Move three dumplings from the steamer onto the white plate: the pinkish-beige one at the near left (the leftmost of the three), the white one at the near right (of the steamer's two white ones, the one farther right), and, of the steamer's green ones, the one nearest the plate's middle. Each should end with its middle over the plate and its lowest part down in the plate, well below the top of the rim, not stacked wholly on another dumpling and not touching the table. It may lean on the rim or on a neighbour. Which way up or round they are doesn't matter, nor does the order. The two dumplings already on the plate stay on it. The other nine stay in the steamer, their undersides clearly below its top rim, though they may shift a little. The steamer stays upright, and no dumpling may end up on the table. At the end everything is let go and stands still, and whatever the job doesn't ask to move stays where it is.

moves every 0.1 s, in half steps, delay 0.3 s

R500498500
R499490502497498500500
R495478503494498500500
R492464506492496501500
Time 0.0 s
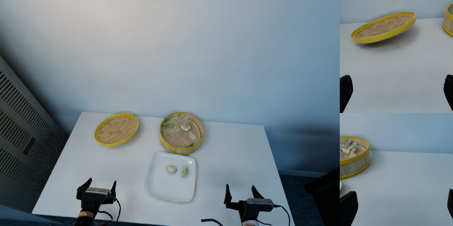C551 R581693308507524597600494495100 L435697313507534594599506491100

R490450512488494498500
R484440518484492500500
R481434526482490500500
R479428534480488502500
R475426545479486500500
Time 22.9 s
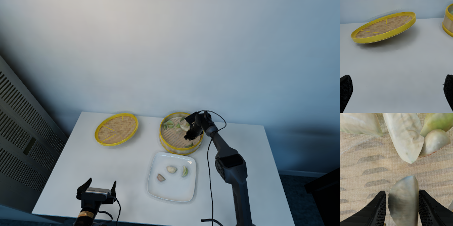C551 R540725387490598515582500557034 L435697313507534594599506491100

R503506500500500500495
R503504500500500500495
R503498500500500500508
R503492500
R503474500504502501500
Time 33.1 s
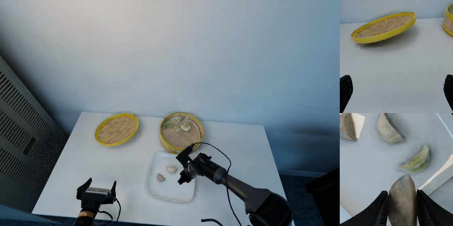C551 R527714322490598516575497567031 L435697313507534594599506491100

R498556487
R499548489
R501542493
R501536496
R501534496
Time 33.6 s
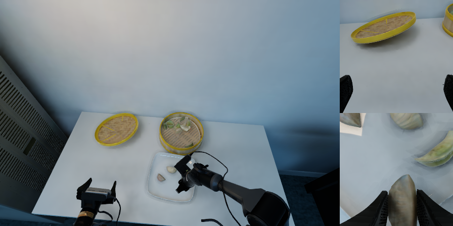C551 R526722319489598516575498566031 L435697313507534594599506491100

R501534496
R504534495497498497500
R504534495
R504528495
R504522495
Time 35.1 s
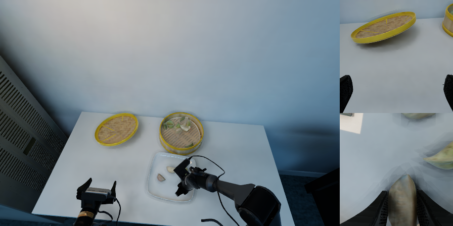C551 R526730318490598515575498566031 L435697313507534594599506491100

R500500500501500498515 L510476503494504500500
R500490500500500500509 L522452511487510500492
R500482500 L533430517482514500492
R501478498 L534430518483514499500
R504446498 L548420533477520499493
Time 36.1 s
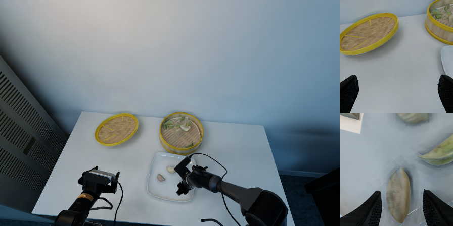C551 R527720318490598516573497568045 L445678322520552583597504475084

R554428504507506501500 L567468560480524499500
R537448503506504500500 L547478540486516498500
R547456506513504500515 L549484541486518498493
R559460511518506500515 L555488547486518498493
R575458514524508499508 L566484556486522498500
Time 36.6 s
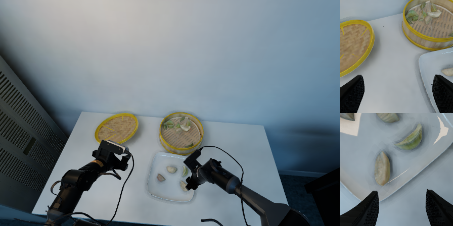C551 R537704319490598519575495566052 L458668336532564570591499459074

R558470509518506500500 L552488541488516498500
R556472511521506500516 L553498540486518498494
R562470513524508502516 L560498543487520497494
R574466515530508502508 L570500554484522497500
R555472513523506501500 L554500538488516498500
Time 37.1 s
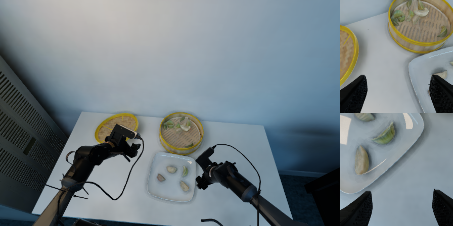C551 R548698320491595531577487562074 L467667346538571560587495450065

R549474513521504502513 L555506537488518498494
R551474511521506502513 L561512539487520497494
R558472512524506502507 L572516548487524497500
R538478508517504504500 L557512532490518497500
R525482505513502503505 L558516528490518497494
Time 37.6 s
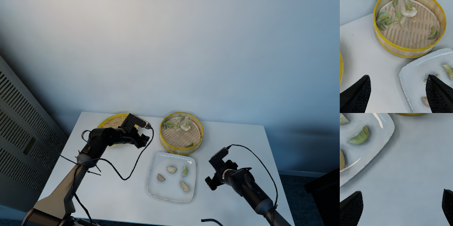C551 R561693323493588546580478556094 L478669356545575548580490441057

R517486504510502503505 L562522529488520495494
R517486504509504505500 L573528538488522495500
R512488505509504505500 L557522525490518497500
R505490504506502505500 L557526522490518497494
R500492503505502504500 L561530521488520495494
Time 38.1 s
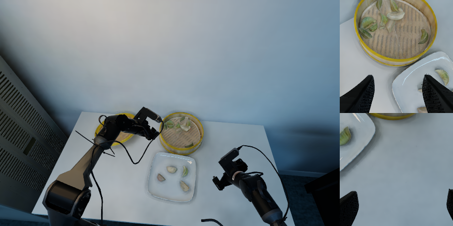C551 R567691324493584554581473552098 L490675365551578536572485432052

R499492502 L570538525490524494500
R499492502 L555530515491518495500
R499492502 L555534513491520495495
R499494502 L561538512490520494495
R500496500 L569544514488524492500
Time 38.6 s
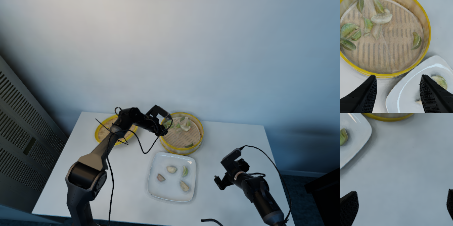C551 R568690324493583555581473552098 L500684371556579524563479425046

L553534506490518494500
L552538500491520495494
L554540498491520495494
L555542500492520494500
L551542496491520495500
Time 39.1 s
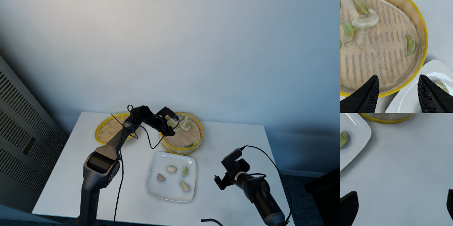C551 R568690324492582556582473551098 L510693374559579513554472420039

L535522493494514495500
L529514491494512495500
L526510491497510495500
L528512492497510495500
L526512491495510496500
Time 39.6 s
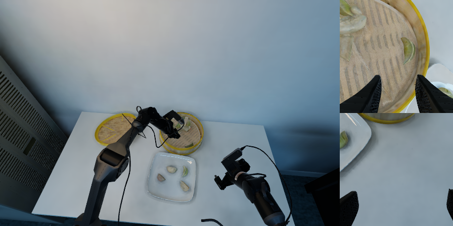C551 R568690324492582556582473551098 L517702376562579504546468417037

L523510491495510496500
L520506488495510496500
L520506488497508495500
L520506488497508495500
L519502490497508495500
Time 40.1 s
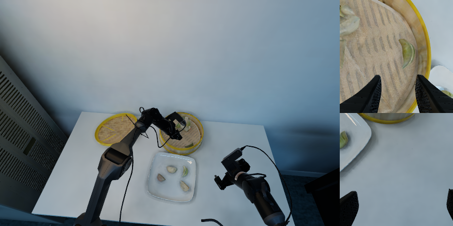C551 R568690324492582556582473551098 L520706376562578500542466416037

L516498490498506496500
L513494490
L511490491
L511490491
L511490491
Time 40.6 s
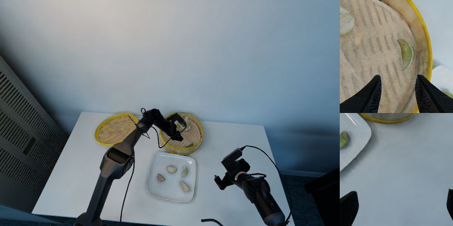C551 R568690324492582556582473551098 L521708376563577498540465415037

L509490492
L509492492
L505494494
L503498497
hold
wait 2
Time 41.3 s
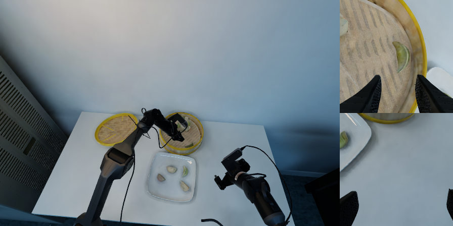C551 R568690324492582556582473551098 L523707375564577497538464415037

L507504501
L516508500
L535522499501498498495
L552536497501498498495
L562548498
L567554502503496497500
L550552503500494500500
